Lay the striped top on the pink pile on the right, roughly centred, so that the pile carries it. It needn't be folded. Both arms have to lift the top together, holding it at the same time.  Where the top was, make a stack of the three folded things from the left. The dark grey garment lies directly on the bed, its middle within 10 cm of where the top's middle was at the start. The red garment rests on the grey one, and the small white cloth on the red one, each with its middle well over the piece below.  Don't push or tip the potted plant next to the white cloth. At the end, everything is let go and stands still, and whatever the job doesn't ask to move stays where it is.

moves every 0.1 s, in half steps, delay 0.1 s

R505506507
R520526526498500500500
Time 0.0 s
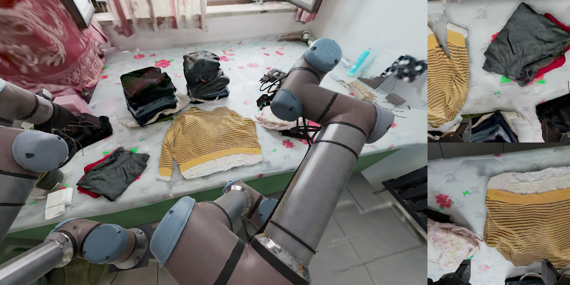C552 R558610379496588548401502489088 L375610351495587548401502485087

R539558556494502501500
R560602590489502502500
R573648616486504502500
R580694638484504501500
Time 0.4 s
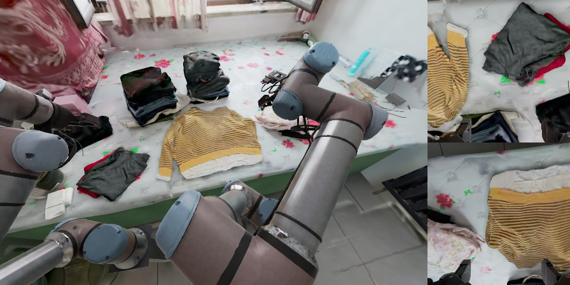C552 R563617386496589545401501489088 L375610351495587548401502485087

R562664610487504502500
R555696613486504502500
R546726607484504501500
R532686583486502500500
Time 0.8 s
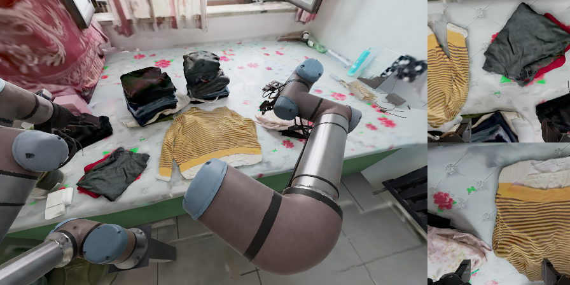C552 R571639401496592540400499491088 L375610351495587548401502485087

R525718579484504499500
R512738569484504499500
R502762559482504499500
R497710540486504498500
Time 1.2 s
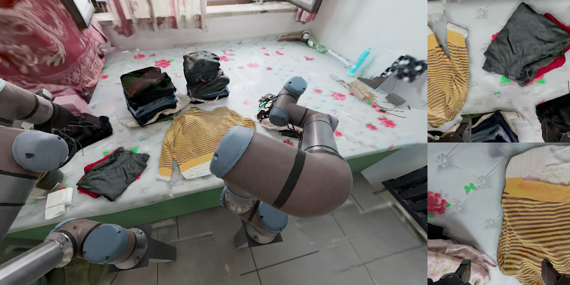C552 R574666411497594533400499492088 L375610351495587548401502485087

R487706526486502498500
R481688513488502498500
R479670504490502498500
R482636499492502499500
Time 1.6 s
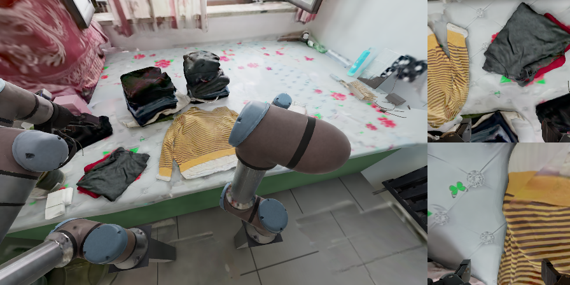C552 R573688414498596529400499494088 L375610351495587548401502485087

R486594498494502499500
R490556496
R494530497
R496516499
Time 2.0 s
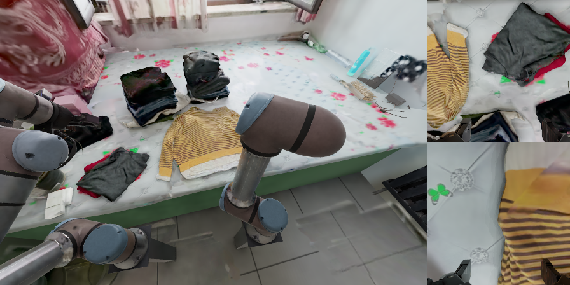C552 R572701414498597526400500494088 L375610351495587548401502485087

R498508500
R500504500
hold
hold
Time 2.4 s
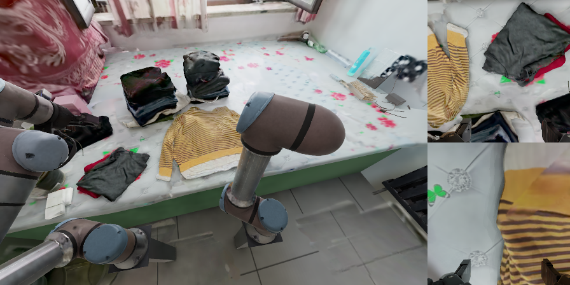C552 R571702414498597526400500494088 L375610351495587548401502485087

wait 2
L503502507
L511512528498502500500
L526526561496506497500
L541546603493510495500
L559570640489514494500
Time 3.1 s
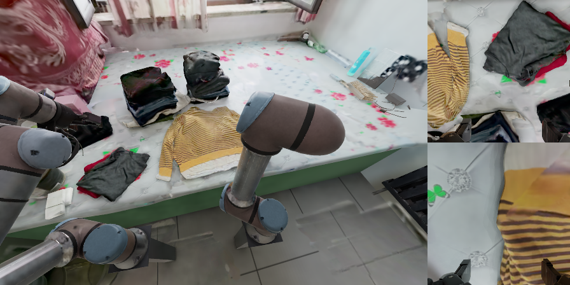C552 R571702414498597526400500494088 L377612356496588547401503486087

L573598675487516492500
L585630699486518489500
L570610660489514492500
L576636670487516492500
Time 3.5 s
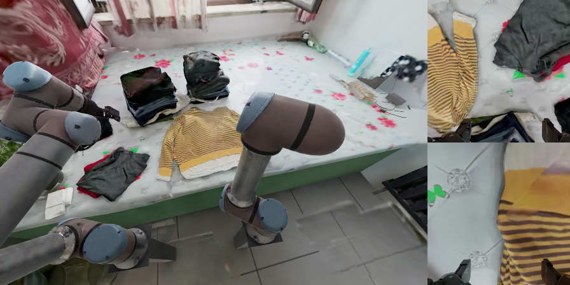C552 R571703414498597526400500494088 L384622373501590543400505492087

L582664673486518489500
L567636638489514492500
L574668645488516490500
L580696646486518489500
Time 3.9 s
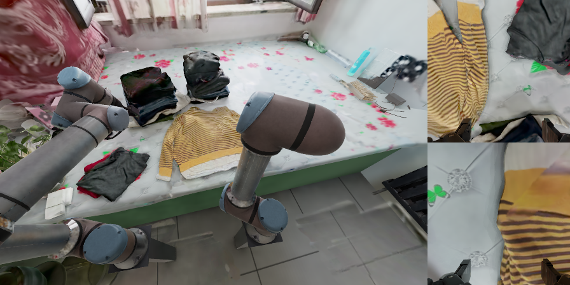C552 R571702414498597526400500494088 L394641395508592537400509499087

L563662615489514492500
L569690616488516490500
L569710605488516490500
L572730600488518488500
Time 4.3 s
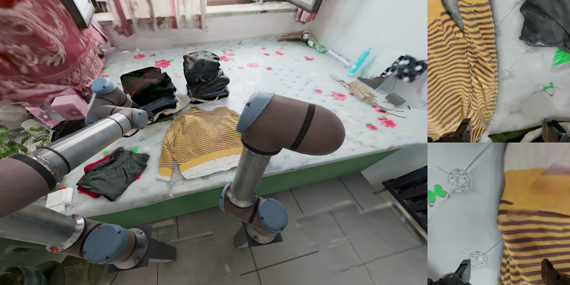C552 R571702414498597526400500494088 L401660408513594532401512504087

L556686575490514490500
L552684562492514490500
L544670548491512492500
L540654537493510493500
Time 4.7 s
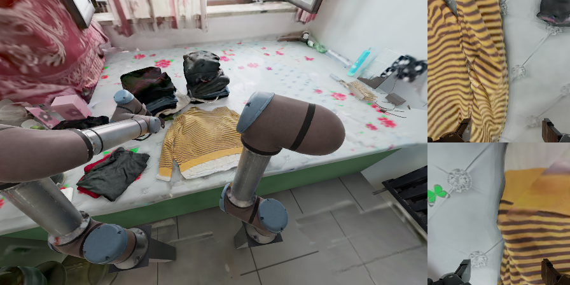C552 R571702414498597526400500494088 L409687419519594526402517510087

L532624528493508495500
L521584518497506495500
L514550511
L509526506
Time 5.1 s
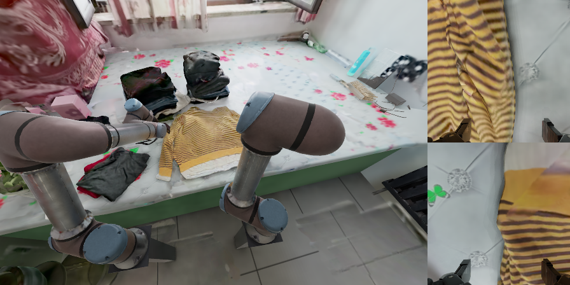C552 R571702414498597526400500494088 L413701422522595523403520512087

L506512503
L504506503
hold
hold
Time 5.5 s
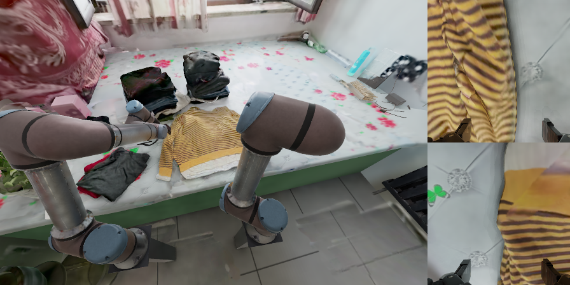C552 R571702414498597526400500494088 L413702422523595523403520513087

hold
hold
hold
R500502500500500500464 L498500500500500500463
R500504500500500500464 L498502500500500500463
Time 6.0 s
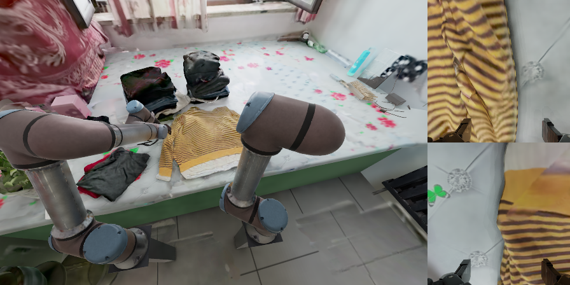C552 R571702414498597526400500494088 L413703422523594523403520513087

R500506500500500500464 L496504499500500500463
R500508500 L496506499
R498510498500500500474 L496508499500498500477
R498510498500500500489 L494510499498498500493
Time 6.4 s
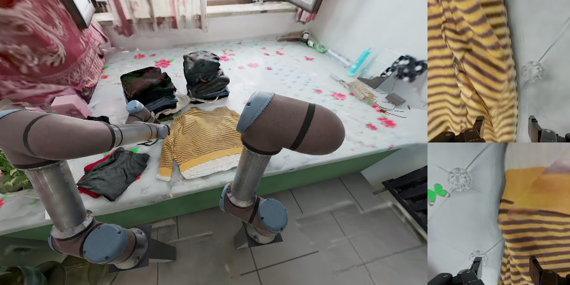C552 R572703414499597526400500494052 L413703423523594524403520513050

R498510498 L494510499
R498510498 L494510499
R498510498 L494510499
R498510498 L494510499
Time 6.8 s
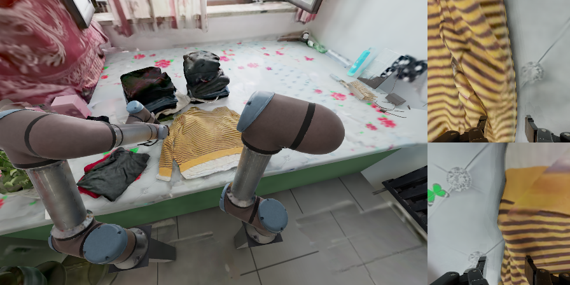C552 R572704414499596526400500495051 L413704423523595523403520513050

R498512498 L494510499
R498512498 L494510499
R498512498 L494510499
R498510498 L494510499
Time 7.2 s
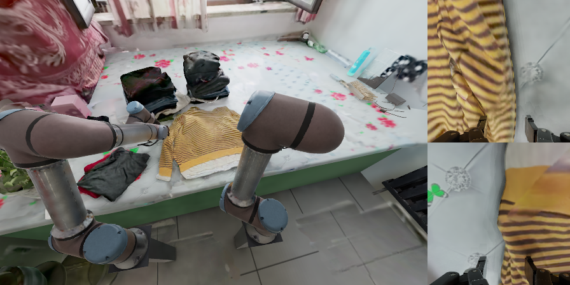C552 R572705414499596526400500495051 L413705423523595523403521513050

R498510498 L494510499
R498510498 L496512499
R498512498 L496512497
R498512498 L496512497
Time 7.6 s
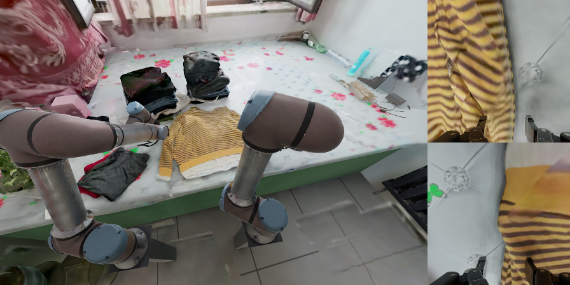C552 R572705414499596526400500495051 L412706423523595523403521513050

R498512498 L496512497
R498512498 L496512497
R498512498 L498512498
R498510498 L498510500
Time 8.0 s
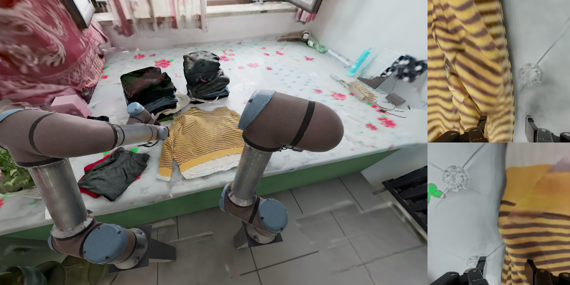C552 R572706414499596526400500495051 L412706423523595523403521513050

R499510496 L498510500
R499510496 L498510500
R499512496 L498510498
R498512498 L498512498
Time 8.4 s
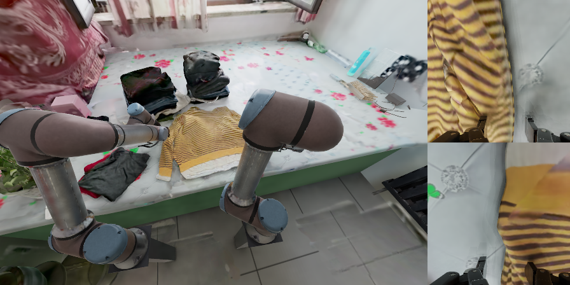C552 R572707414499596526400500495051 L412707423523595523403521513050

R498512498 L498512498
R498512498 L498512498
R500500500 L500500500
R500500500 L500500500
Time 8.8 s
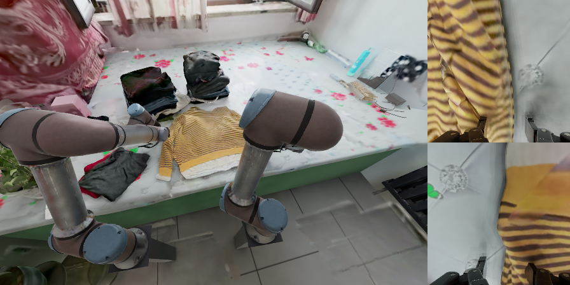C552 R572708414499596526400500495051 L412708423523595523403521513050

hold
hold
R500496500 L500494500
R500492500 L500492500
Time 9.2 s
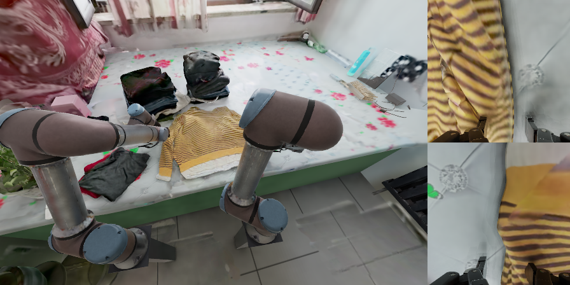C552 R572708414499597526400500495051 L412708423523595523403521512050

R500492500500500500460 L500492500500500500460
R500492500500500500460 L500492500500500500460
R500496500500500500460 L500494500500500500460
L500496500
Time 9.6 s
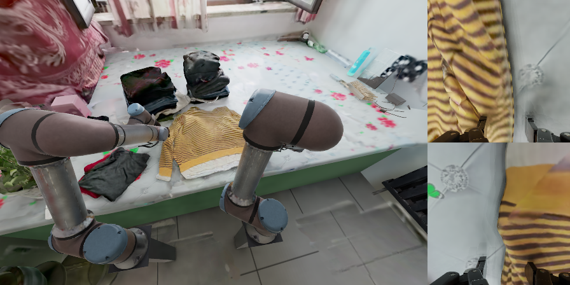C552 R572707414498597526400500495041 L412708423523595523403521512037

R500498500500500500460 L500498500500500500463
R500500500500500500475 L498498500500500500478
R496500499502500500489 L500500500500500500489
R496500499500500500489 L500500500500500500489
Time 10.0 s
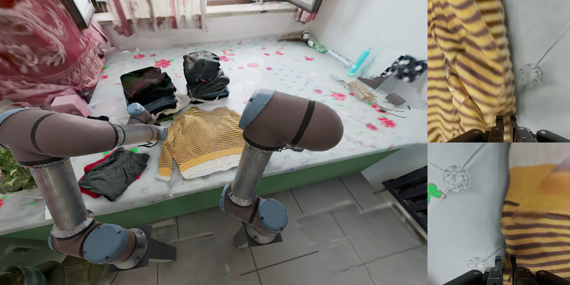C552 R572707414499597526400500495011 L412707423523595523403520512010

R496500499500500500490 L500500500500500500490
R496502497 L500500500500500500490
R496502497 L500500500500500500490
R496502497
R496502497
R496502497
R496502497
R488484498 L511482498
R478466498 L519464497
R470426499 L527422499
R464390500 L535386498
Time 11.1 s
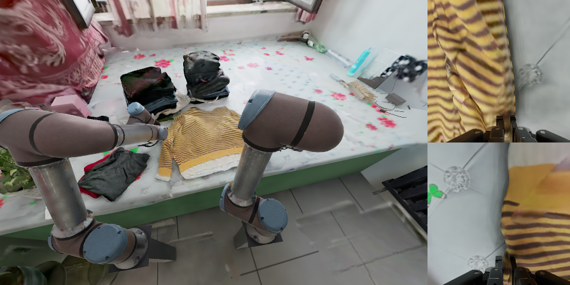C552 R572705414499597526400501495011 L412706422522595523403520512010

R484360507 L550356503
R510342514 L562338507
R550338527502498500490 L577336513
R549376523 L565374513
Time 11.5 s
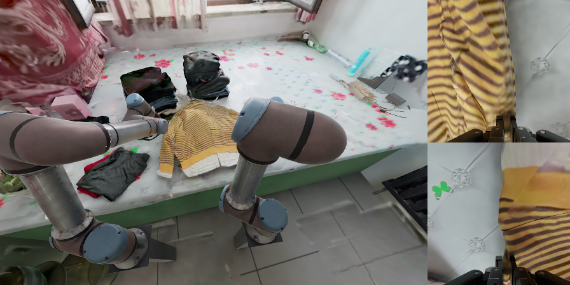C552 R570690415499597526400500495010 L418690423523595523403520512010

R570382528 L578380516502498500490
R555418522 L559416512
R542444515 L541442509
R525466508 L523466506
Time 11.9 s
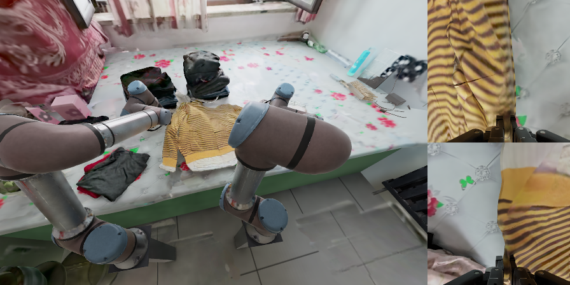C552 R577675419498596527400500494010 L427675425523595523403520512010

R513484504 L511482504
R506492501 L506492503
R504496501 L502496502
hold
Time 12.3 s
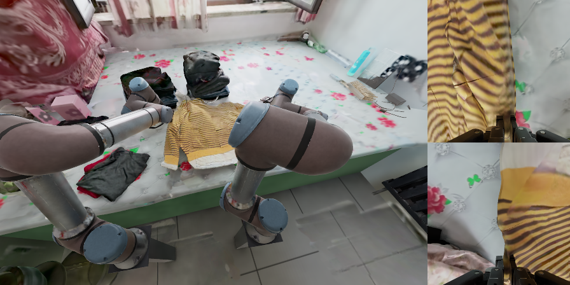C552 R579673419498596527400500494010 L429673425522595523403520512010

hold
hold
R498504500
R498504500
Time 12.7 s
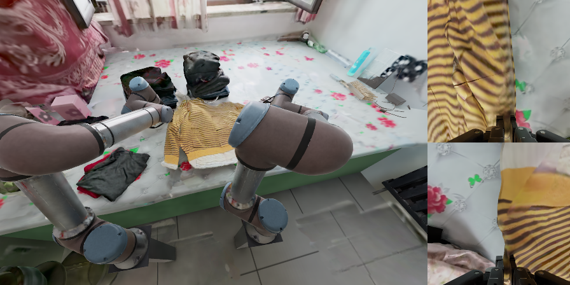C552 R579672419498596527400500494010 L429673425522595524403520511010

R498504500
R498504500
hold
hold
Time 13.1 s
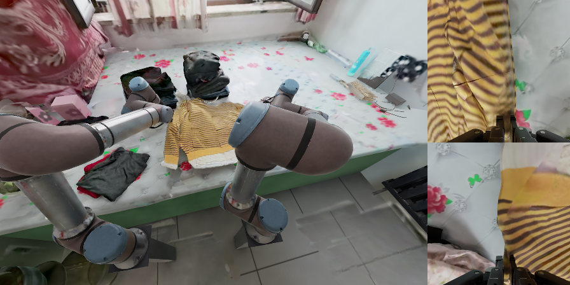C552 R579673419499596527400500494010 L429673425522595524403520512010

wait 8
R534470514498496500491 L535472508498498500490
R570442528496494499491 L570442516
R604418542496492499491 L605416526498496500490
R627402552498494500491 L626400532
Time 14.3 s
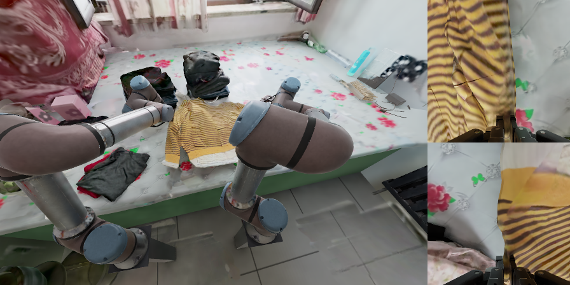C552 R584669421498597526400500492010 L433669426522595523403520511010

R640394557500494502491 L638394534500494500490
R610418543 L609416527
R614416546 L613416528
R616414546500496500491 L617414528
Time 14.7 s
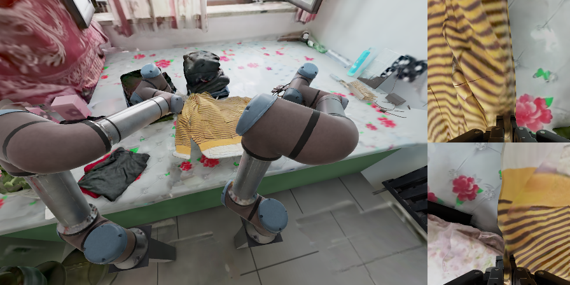C552 R597659427497597525400500490010 L447659430522595523403521509010

R629406553 L628404532500496500490
R640398557 L638396534
R610420543 L609418527
R612418544500496500491 L613416528
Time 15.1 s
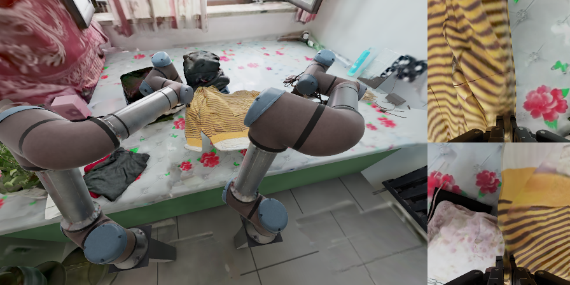C552 R614647434497597525401500489010 L463647434522595523402521507010

R616416545 L617414530500496500490
R629406551 L628406532
R641398555500496500491 L640398536
R610420543 L609420527
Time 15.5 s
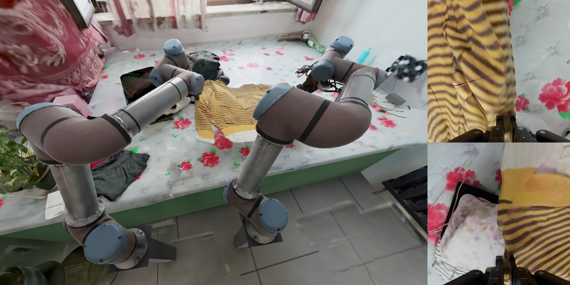C552 R626638439497597525401500488010 L475638437522595524402521506010

R612418544 L613416528
R616416545 L617414530504496499490
R630408549500496500491 L628404534509496497490
R643402555507496497491 L641400539516496493490
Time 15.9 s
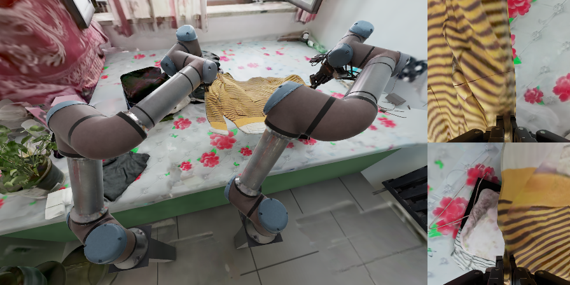C552 R640627444497597525401500486010 L490627441522595524402521505010

R613426542507496497491 L611422529513498494490
R616426543514498492491 L617422530518498491490
R592456534514498492491 L593452524514498492490
R578476528511498494491 L579474522511498494490
